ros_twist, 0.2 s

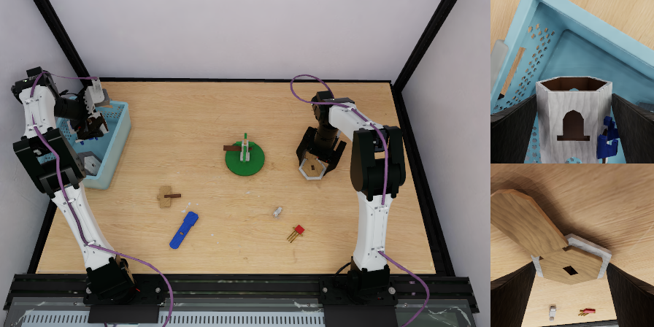R 383 -229 18, -1 -1 -100, -46 -89 1, 78. L 493 457 97, 37 -52 -77, -90 -39 -17, 80. Camera -152 0 963, 50 -1 -87, 0 -100 1

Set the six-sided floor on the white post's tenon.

right_twist: {linear: {x: 0.001, y: 0.000, z: 0.005}, angular: {x: 0.00, y: 0.00, z: 0.00}}
right_gripper: {position: 0.036}
left_twist: {linear: {x: 0.003, y: 0.000, z: -0.001}, angular: {x: -0.02, y: 0.01, z: 0.00}}
left_gripper: {position: 0.039}
